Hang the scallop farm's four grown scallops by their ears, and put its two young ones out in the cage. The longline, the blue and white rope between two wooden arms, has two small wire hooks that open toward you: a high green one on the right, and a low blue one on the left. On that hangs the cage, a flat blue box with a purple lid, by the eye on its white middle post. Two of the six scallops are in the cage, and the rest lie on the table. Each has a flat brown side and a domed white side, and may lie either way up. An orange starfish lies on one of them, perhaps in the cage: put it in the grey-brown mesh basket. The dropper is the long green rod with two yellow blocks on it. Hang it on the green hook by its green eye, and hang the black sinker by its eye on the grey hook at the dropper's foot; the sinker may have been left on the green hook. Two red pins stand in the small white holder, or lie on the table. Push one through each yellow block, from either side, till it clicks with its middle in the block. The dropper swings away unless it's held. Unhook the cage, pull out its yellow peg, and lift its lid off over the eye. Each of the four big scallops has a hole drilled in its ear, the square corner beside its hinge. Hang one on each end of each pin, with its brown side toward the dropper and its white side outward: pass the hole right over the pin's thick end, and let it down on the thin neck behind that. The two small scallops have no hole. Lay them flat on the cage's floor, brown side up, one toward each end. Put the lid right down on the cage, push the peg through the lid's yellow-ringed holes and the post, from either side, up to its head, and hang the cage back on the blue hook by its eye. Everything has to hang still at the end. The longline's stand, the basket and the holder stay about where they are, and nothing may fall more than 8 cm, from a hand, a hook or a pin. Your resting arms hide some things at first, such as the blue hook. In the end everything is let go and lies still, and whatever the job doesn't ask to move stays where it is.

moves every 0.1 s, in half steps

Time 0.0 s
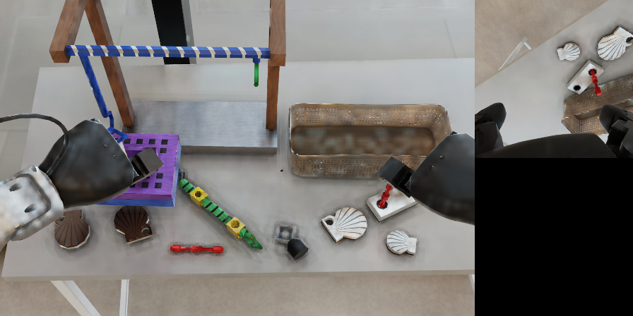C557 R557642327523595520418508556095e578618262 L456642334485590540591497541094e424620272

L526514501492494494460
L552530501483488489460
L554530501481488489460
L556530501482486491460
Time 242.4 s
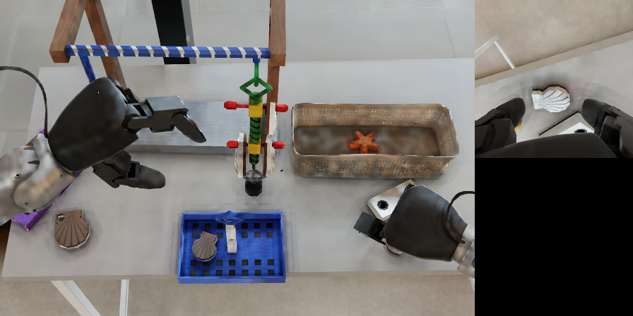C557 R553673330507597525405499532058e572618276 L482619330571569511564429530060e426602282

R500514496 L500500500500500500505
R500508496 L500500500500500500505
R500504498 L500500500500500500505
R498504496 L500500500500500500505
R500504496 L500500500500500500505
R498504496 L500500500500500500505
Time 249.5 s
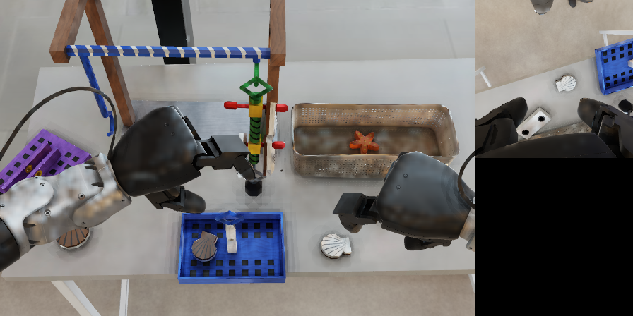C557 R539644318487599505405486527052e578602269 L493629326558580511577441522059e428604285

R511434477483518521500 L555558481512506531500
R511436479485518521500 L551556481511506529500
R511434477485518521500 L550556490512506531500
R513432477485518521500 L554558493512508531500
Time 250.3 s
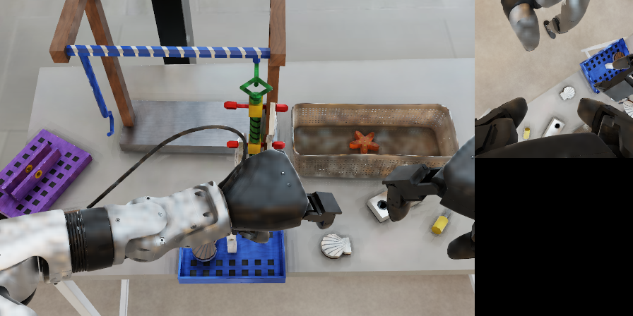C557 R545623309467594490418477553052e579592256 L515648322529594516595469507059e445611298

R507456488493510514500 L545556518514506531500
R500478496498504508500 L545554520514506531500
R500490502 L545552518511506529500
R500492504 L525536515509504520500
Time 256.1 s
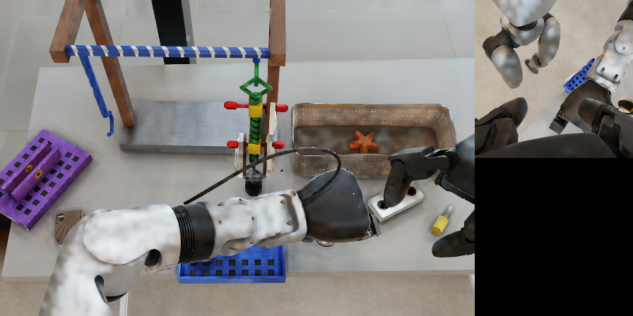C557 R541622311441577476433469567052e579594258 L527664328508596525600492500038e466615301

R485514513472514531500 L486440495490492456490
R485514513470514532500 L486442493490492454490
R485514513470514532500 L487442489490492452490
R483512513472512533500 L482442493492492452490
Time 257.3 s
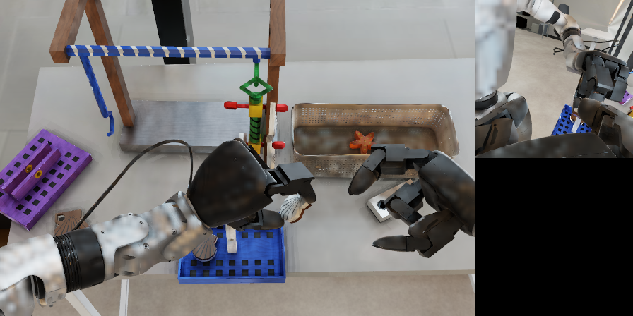C557 R531629317406516470467480592052e579604266 L513642326568571518567430524038e440618293

R481512513472512531500 L476438495492492452490
R481512513472512531500 L476438495492492450490
R481514511472512531500 L486454497494496466490
R480512509474512531500 L494470498499500482490
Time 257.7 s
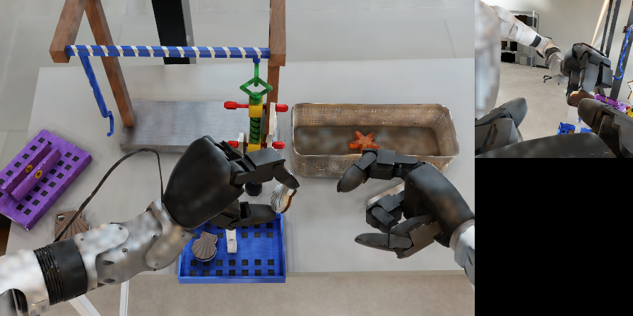C557 R528631320403489477478493597052e578609269 L509634326583553518546417531038e436620290

R478512509474510531500 L500482500502500492490
R479512511474510531500 L500488500
R479512511472510531500 L500490502
R481512511472512531500 L500490500
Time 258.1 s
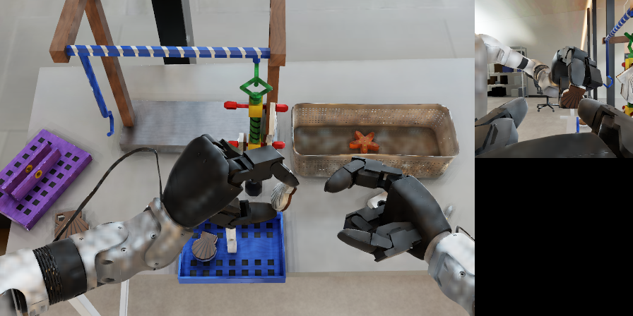C557 R525634321406470487485504599052e576613271 L509633326584551518545416531038e436619290

R480510509474510531500 L500492500
R478508509474510533500 L500496498
R478506509475510529500
R480504507479508525500e490532495
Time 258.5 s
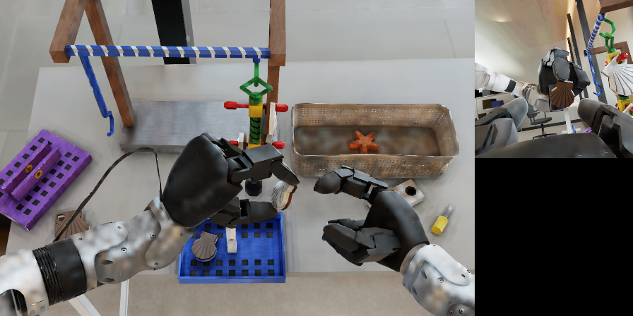C557 R521637324414449503492520598052e574619272 L509632326584550519544415530038e436620290

R482502505485504521500e492532492
R484500505487504521500
R482496509487504519500
R484502507485506521500
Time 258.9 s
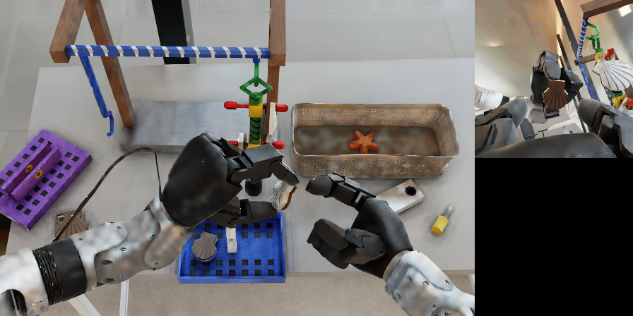C557 R519638326421440513493530595052e572624271 L509632326584550519544415530038e436620290

R486500503491502514500
R488498497496498506500
R494494496e500510492
R494494496e500510492
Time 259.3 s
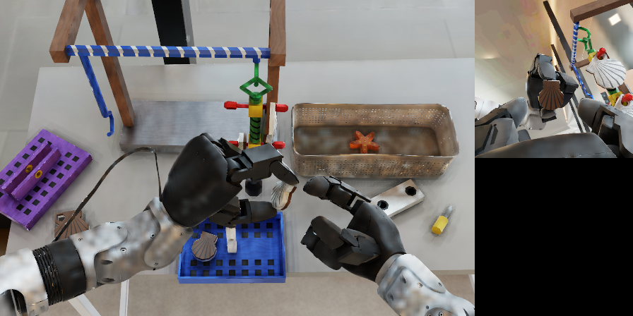C557 R519639326425436518494534594052e571626271 L509632326584550519544415530038e436620290

R492494494
R490490497506496498500
R492496494
R494496496
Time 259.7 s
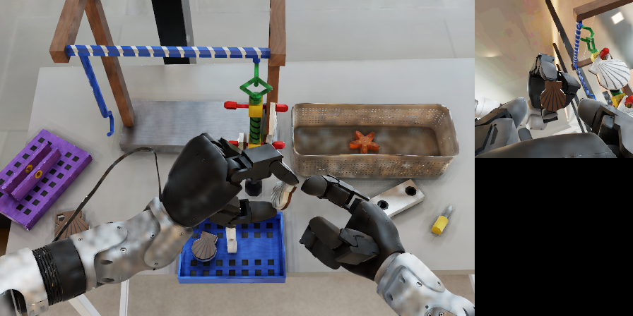C557 R518638326424437516493532594052e571626270 L509632326584550519544415530038e436620290

hold
hold
hold
hold
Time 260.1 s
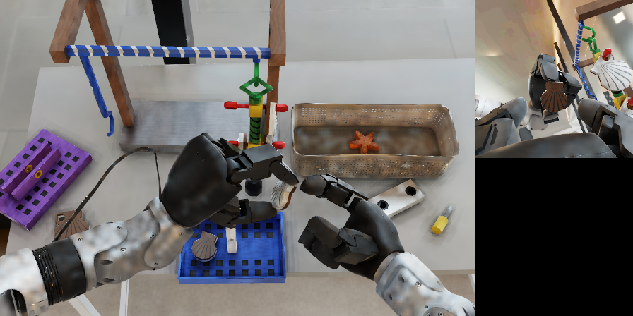C557 R518637326424436515492532594052e571626270 L509632326584550519544415530038e436620290

hold
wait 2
R486494501
R476488501498498502500
R474488501
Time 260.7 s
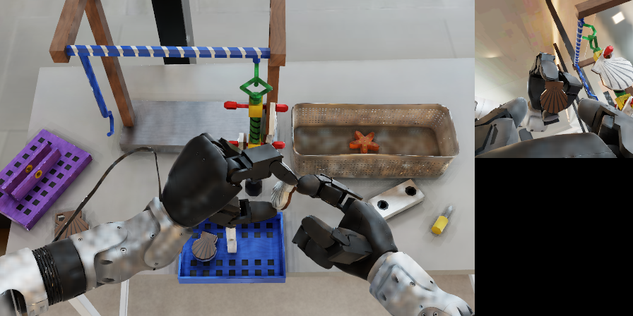C557 R515637326425436516492533594052e571627271 L509632326584550519544415530038e436620290

R478488503
R480488503e490516498
R482488503e490518497
R486490503
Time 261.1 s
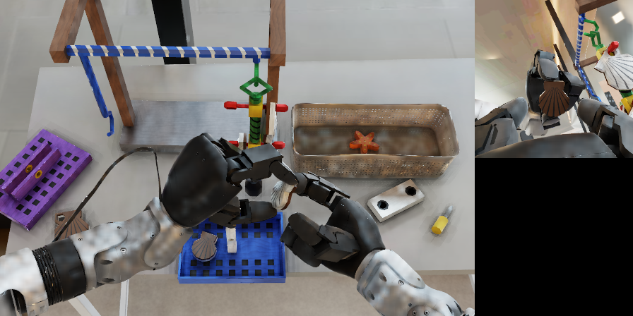C557 R512635326425436516491534594052e569629271 L509632326584550519544415530038e436620290

R488488503
R486490501
R484488501
R488490501
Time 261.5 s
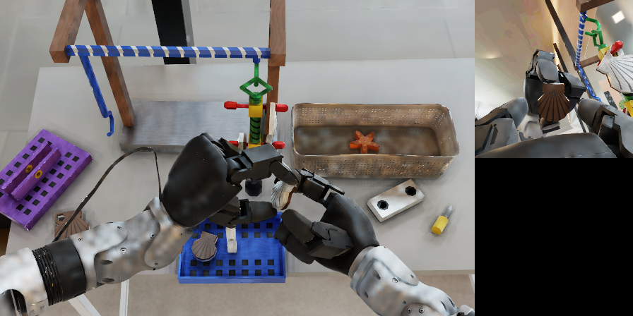C557 R510634326425436516492534594052e568630271 L509632326584550519544415530038e436620290

R494494500e494508498
R498496500e496508496
R498496502
hold
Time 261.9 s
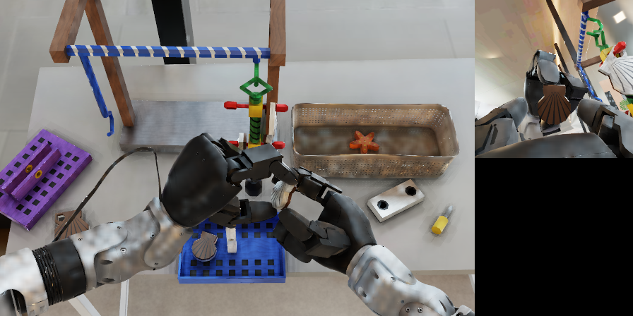C557 R509634326425436515491533594052e568631271 L509632326584550519544415530038e436620290

hold
R500500500500500500460
R500500500500500502460
R500500500502500502460
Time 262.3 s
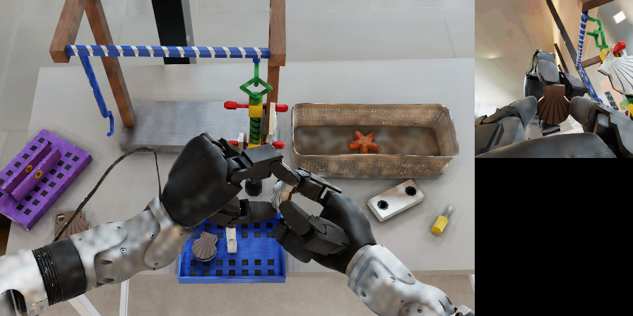C557 R509634326425436515491533594032e568631271 L509632326584550519544415530038e436619290

R500500500500500500472
R500498500500500500472
R500500500500500500472
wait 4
L502500500500500500524
L502500500500500500524
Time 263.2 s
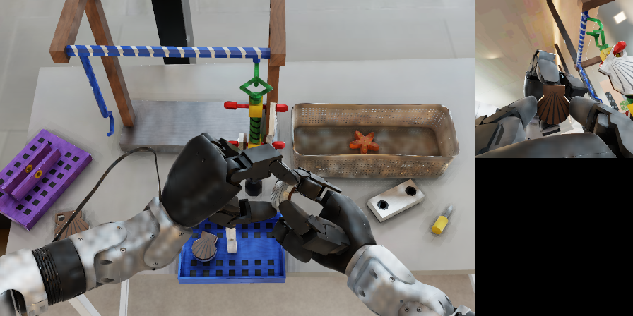C557 R509634326425436515491533594032e568631271 L509632326584550519544415530038e436619290

L500500500500500500520
L500500500500500500513
L500500500500500500510
L500500502500500500508
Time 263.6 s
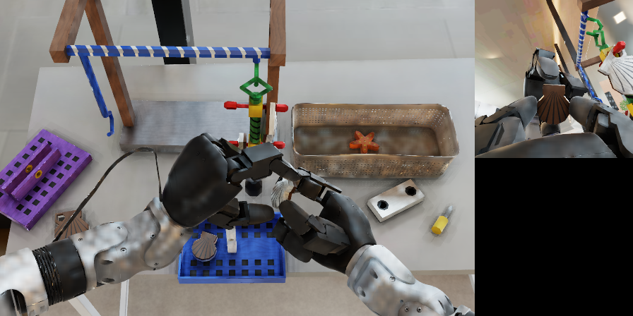C557 R509634326425436515491533594032e568631271 L509632326584550519544415530049e436620290

L500500500500500502507
L500500500500500500506
L500500500500500500506
L482490503500500500506
R500500498 L466482504500500500505
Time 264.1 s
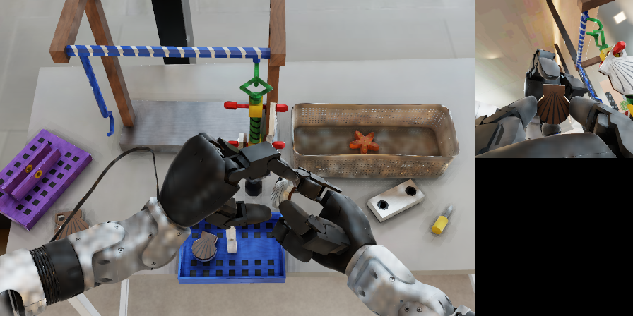C557 R509634326425436515491533594032e568631271 L509632326584551519544416530051e436619289

R500508498502498492490 L446470505500500500505
R498514496503498486490 L440462503500502498505
R498524494505496476490 L432460507500502498505
R496528492505494470490 L430458509500502496505
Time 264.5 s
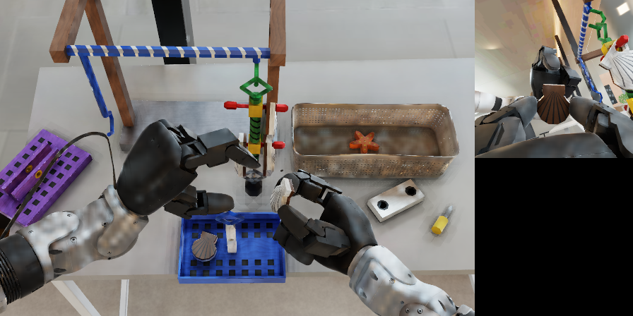C557 R509636326420442512492531595032e568630271 L496626327584552519545416530051e429613285

R496524494505496472490 L444466509500502496505
R496526492505494472490 L442464511500502496505
R496528492507494470490 L435462513500500498505
R498528492507494472490e502498500 L433462515500498498505
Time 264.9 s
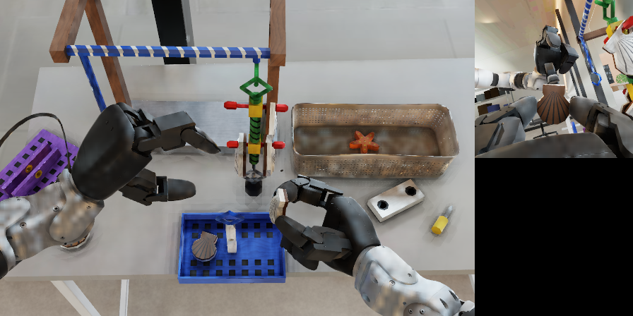C557 R508639325412454508494529596032e569629272 L487622328584551518545416530051e426609282

R496532492506496468490e502498500 L460474508500500498505
R498536494508496462490 L482486507500500496505
R496538492508494456490 L494492504500498498505
R495540488510492455490 L494494506500496498505
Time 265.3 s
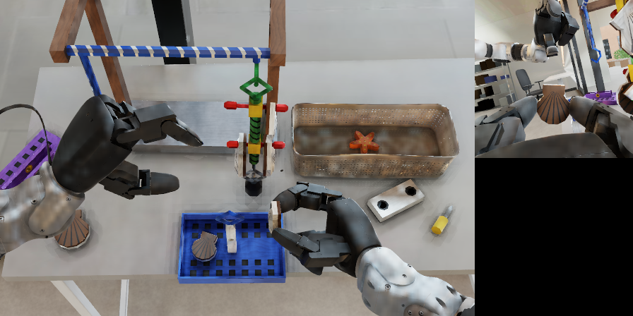C557 R508646323403476503497525597032e569627273 L483619329584551517545416530051e425607281

R495542486508492456490 L496494504500496498505
R495542488510492455490 L496494504500498498505
R495542488510492455490 L496496504500498498505
R497542488510492455490 L496498502500498500505
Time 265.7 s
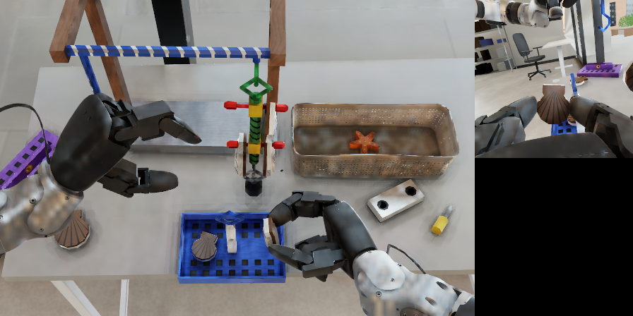C557 R507652321400502497497520598032e569626275 L482618329585550518544415530051e425607281

R496540490510492455490 L498498500500500500505
R496538490510492455490 L500500500500500500505
R496534494508492456490 L500500502500500500505
R498528498510492455490 L500500500500500500505
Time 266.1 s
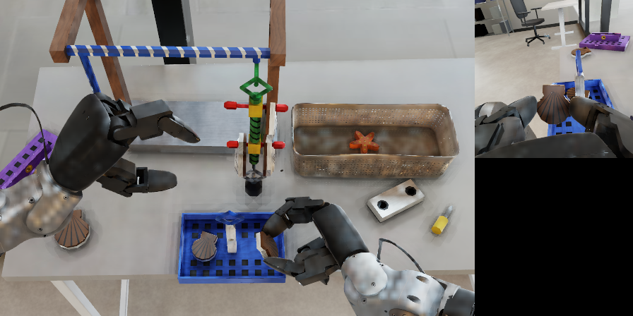C557 R506658320404527492496515599032e567624278 L482618330584550518544415530051e425607280

R498522504510492455490 L500500500500500500505
R500518508510492453490 L502500500500500500505
R502516510510494453490 L500500500500500500505
R502516510510494455490 L500500500500500500505
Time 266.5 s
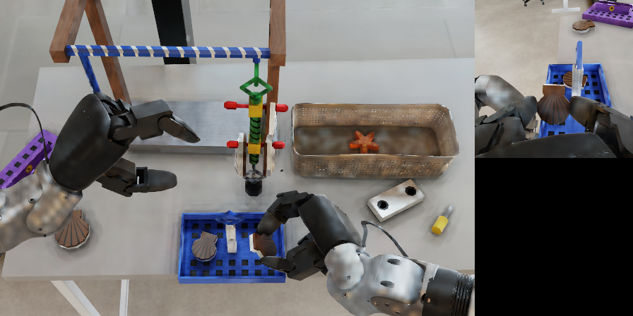C557 R505660322415551490494510599032e564621284 L482618330584550518544415530051e425607280

R502516510508494456490 L500500500500500500505
R502516510508494454490 L500500500500500500505
R507516514508496454490 L500500500500500500505
R509518514510496453490 L500500500500500500505
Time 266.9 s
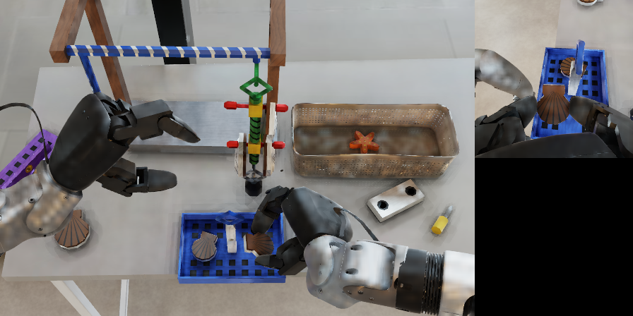C557 R504661323429569489491506599032e559619289 L482618330584550518544415530051e425607280

R509516516510496453490 L500500500500500500505
R507514514510496453490 L500500500500500500505
R509512516510496453490e455498520 L500500500500500500505
R509512518512496453490 L500500500500500500505
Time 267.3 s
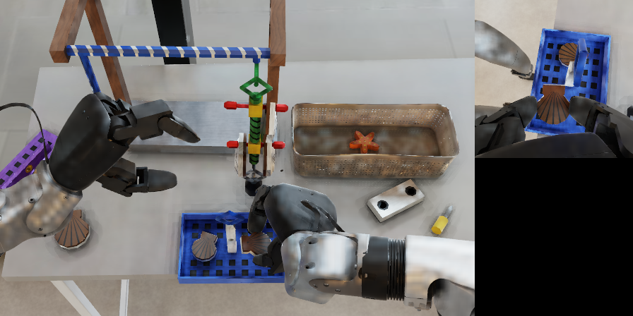C557 R503664324452587489486505599032e550617294 L482618330584550518544415530051e425607280

R509508520514494453490 L500500500500500500505
R507504524516494453490 L500500500500500500505
R513506519510498467490 L500500500500500500505
R515502515507502482490 L500500500500500500505
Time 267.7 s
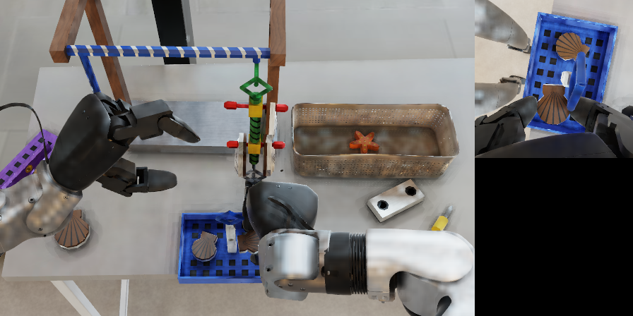C557 R502665326470595492482503598032e542617296 L482618330584550518544415530051e425607280

R513498511506502492490 L500500500500500500505
R506496508504500496490 L500500500500500500505
R504496508 L500500500500500500505
R504496508 L500500500500500500505
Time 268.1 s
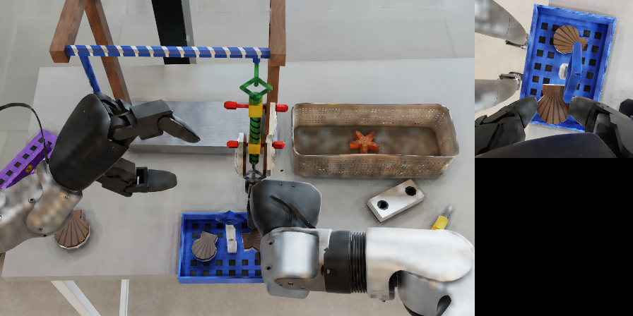C557 R504665327473596493484502599032e542617296 L482618330584550518544415530051e425607280

R504498506 L500500500500500500505
R502498504 L500500500500500500505
R502500502 L500500500500500500505
L500500500500500500505
L500500500500500500505
L500500500500500500505
L500500500500500500505
R500512502502500498490 L500500500500500500505
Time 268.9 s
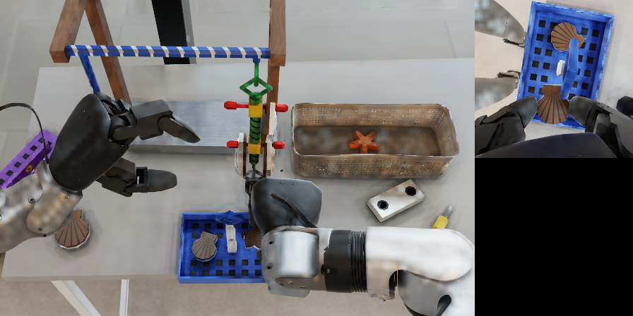C557 R504665328474596495484501599032e542617296 L482618330584550518544415530051e425607280

R500524502 L500500500500500500505
R500526502 L500500500500500500505
R500526500 L500500500500500500505
R500522498498500498490 L500500500500500500505
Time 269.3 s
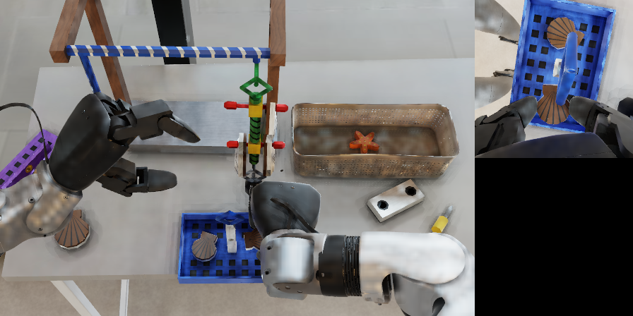C557 R504669329475597496484500599032e541618296 L482618330584550518544415530051e425607280

R500524498 L500500500500500500505
R500520498 L500500500500500500505
R500520498 L500500500500500500505
R500520496500500498490 L500500500500500500505
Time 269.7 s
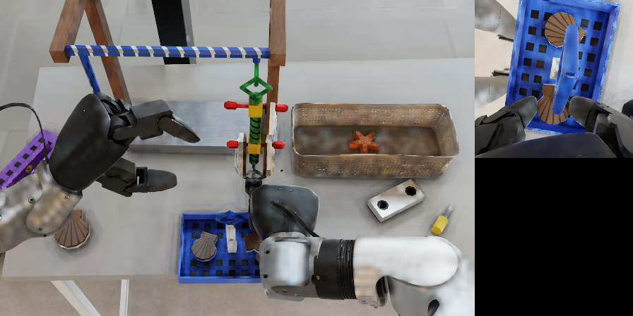C557 R504671329475597496484500599032e540619296 L482618330584550518544415530051e425607280

R500518496 L500500500500500500505
R500512496 L500500500500500500505
R500506498 L500500500500500500505
R500506496 L500500500500500500505
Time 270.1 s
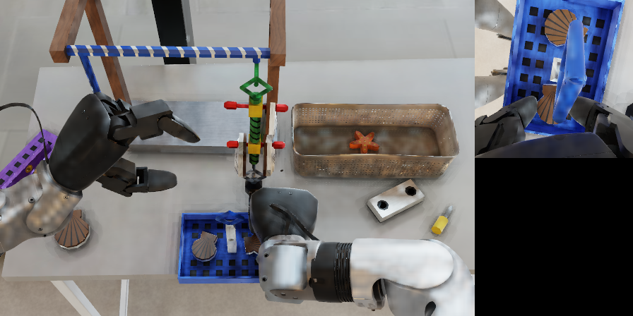C557 R504673329476597496484500599032e540620295 L482618330584550518544415530051e425607280

R500506496 L500500500500500500505
R500506496 L500500500500500500505
R500502498 L500500500500500500505
L500500500500500500505
L500500500500500500505
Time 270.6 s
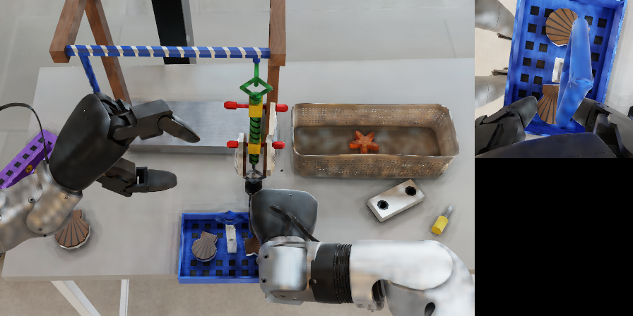C557 R504673328476597496484500599032e540621295 L482618330584550518544415530051e425607280

R500502498500500500524 L500500500500500500489
R500502498500500500524 L500500500500500500489
R500500498500500500521 L500500500500500500493
R500500500500500500513 L500500500500500500495
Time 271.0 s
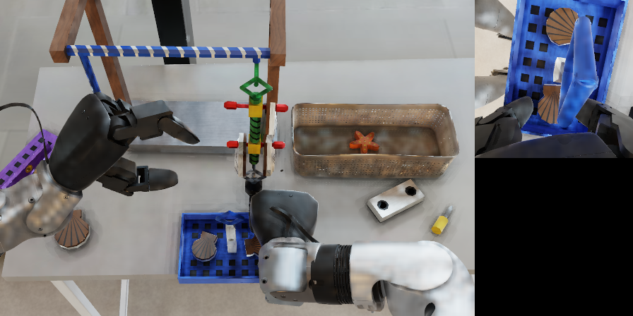C557 R504673328476597496484500599042e540621295 L482618330584550518544415530046e425607280

R498500500498500500510
R500500500498500500507
R500500500500500500506
R500498502500500500505
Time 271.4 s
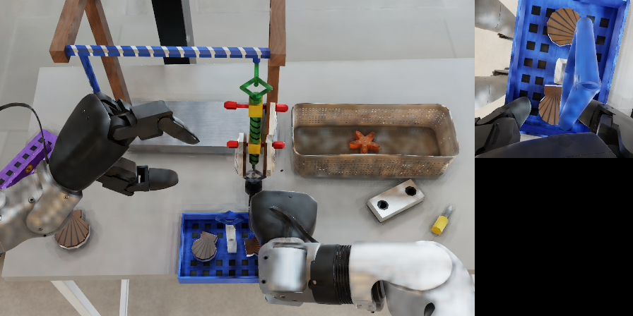C557 R504673328476597495484501599046e540620295 L482618330584550518544415530045e425607280

R500498502500500500505
R506480498500500502505 L480512507492488496500
R512462495500500506505 L463524514482474493500
R525446483499496514505 L449532517476464491500
R537440474499494522500 L449534517474464491500
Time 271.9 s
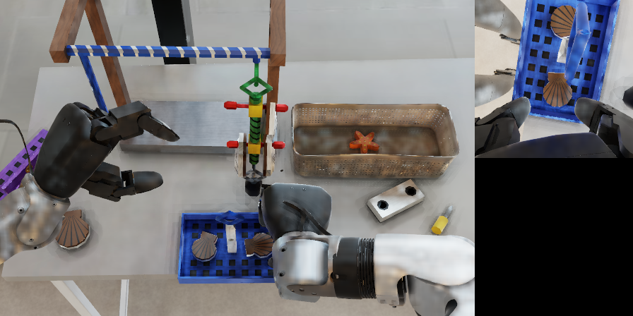C557 R509667327473596496484500599046e547617295 L476622332583549526535418544045e423607277

R527456475499494520500 L465524512482476493500
R522460469499490524500 L467524512482476493500
R530460464499490530500 L463528512482474495500
R534464466499490528500 L464528510482476495500
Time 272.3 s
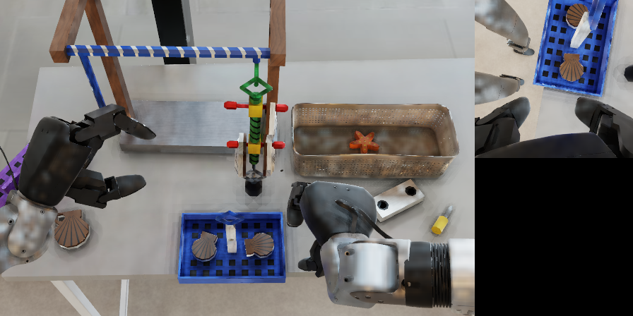C557 R516661324462592495483498599047e559612291 L470625334581549533525421556045e422606275

R516472465498486534500 L461530512480474493500
R515478471498486538500 L451534514476468493500
R513484483499490528500 L443538515472462493500
R495492488499492516500 L441540515472462491500
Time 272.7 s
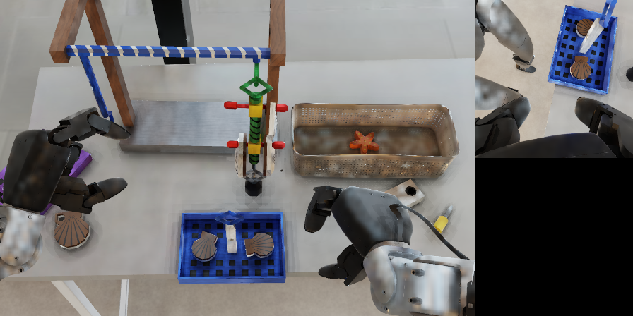C557 R521656320446584492478495597047e570608282 L462630337576550541508429570045e421606273

R488498495498494506500 L443540515472462491500
R496500496 L443542517472462491500
L441540517472460493500
L439542515472460493500
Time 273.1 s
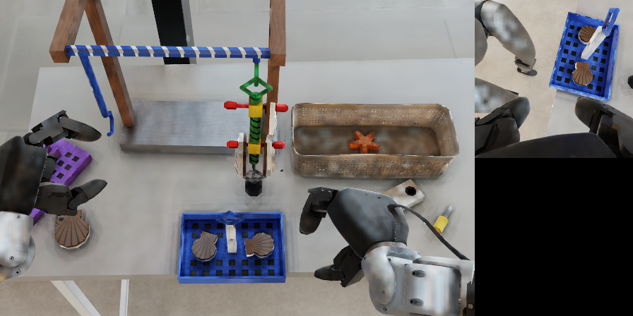C557 R520656319444583491477495597047e570608282 L454635340570552549490440579045e421606272

L439544515470460493500
L439544515470462491500
L439544513470462491500
L439542515472462493500
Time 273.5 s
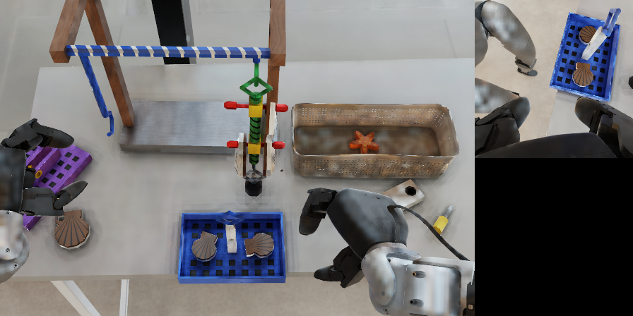C557 R520656319444583491477495597047e570608282 L443642344561557555465457583045e421606272

L439540517472462493500
L439538517472462493500
L437538515472460493500
L437538515472460493500
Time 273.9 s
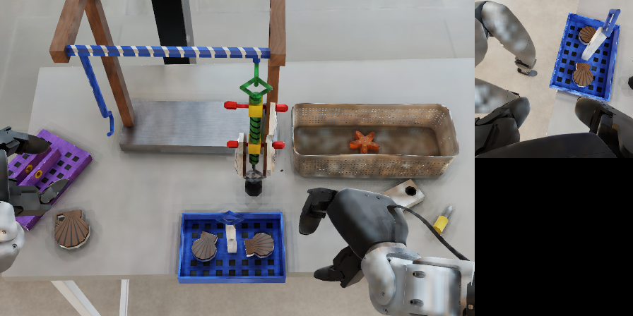C557 R520656319444582491477495597047e570608282 L435647347552563558447471580045e422607274

L437540515472462493500
L437538515472462493500
L454526508480474497500
L458524506482476499500
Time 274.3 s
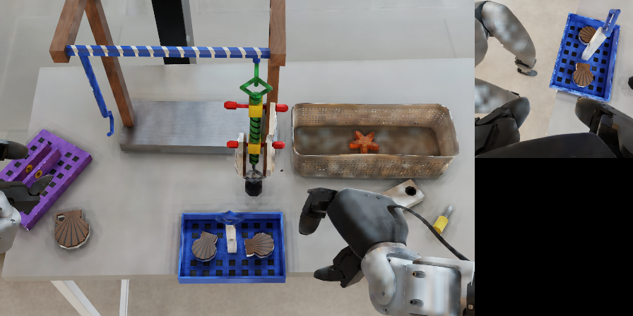C557 R520656319444582491477495597047e570608282 L426653350543569558429486570045e424610279

L458524506482478499500
L456524506482476499500
L464516502488484501500
L470514499490486500500
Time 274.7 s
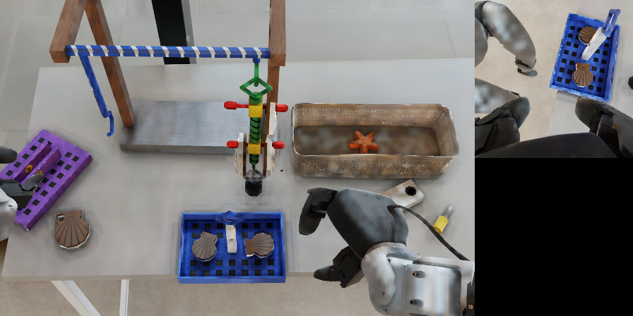C557 R520656319444582491477495597047e570608282 L421656351539572557422493563045e426611282

L474512501490488500500
L476512501490488500500
L474512501490488502500
L476512499490490502500
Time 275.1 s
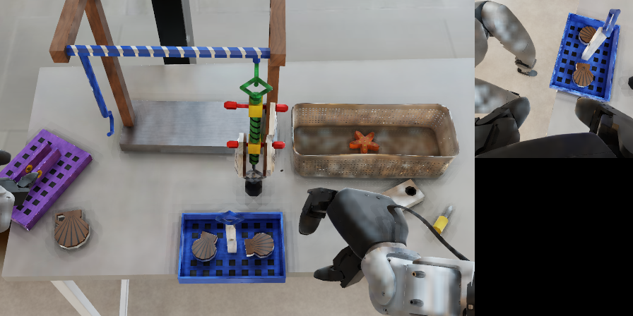C557 R520656319444582491477495597047e570608282 L418658353537574556418498557045e429612284

L474512499490490502500
L474512499490490502500
L480510497492492504500
L482506493494496506500
